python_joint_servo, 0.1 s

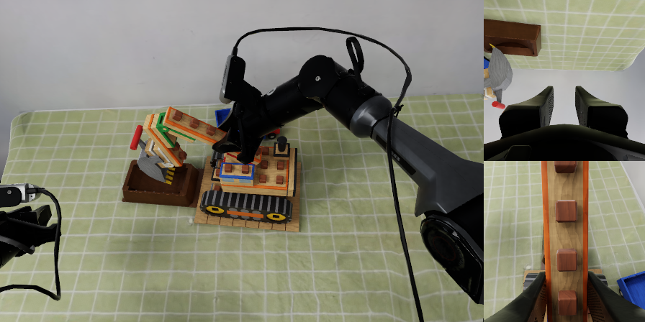R joints 28 117 -103 46 56 -70, 387 64 202, 8 72 -69, 100 -10 1, 31. L joints 43 51 -29 -49 41 66, 247 364 198, 76 3 -65, -5 100 -1, 24. Camera 13 -3 711, 54 5 -84, 1 -100 -5
right.servo_j([0.490, 2.049, -1.792, 0.795, 0.978, -1.217])
right.gripper.move(0.031)
left.servo_j([0.752, 0.892, -0.509, -0.859, 0.723, 1.144])
left.gripper.move(0.024)

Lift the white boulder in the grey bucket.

right.servo_j([0.506, 2.063, -1.785, 0.783, 0.947, -1.213])
right.gripper.move(0.027)
